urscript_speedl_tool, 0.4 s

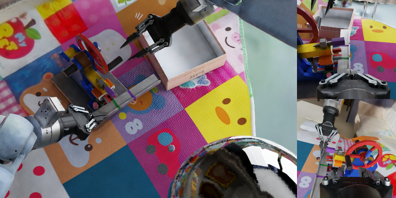R -55 923 518, -81 50 -32, -50 -30 81, 35. L -116 1011 374, 57 71 41, 58 0 -81, 3. Camera 1113, 0 92 39, 100 0 0

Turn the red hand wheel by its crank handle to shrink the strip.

speedl(in_tool([0.001, -0.001, 0.002, 0.00, 0.00, 0.00]), a=5) # right
rq_move(168) # right
speedl(in_tool([0.000, 0.000, 0.000, 0.00, 0.00, 0.00]), a=5) # left
rq_move(255) # left
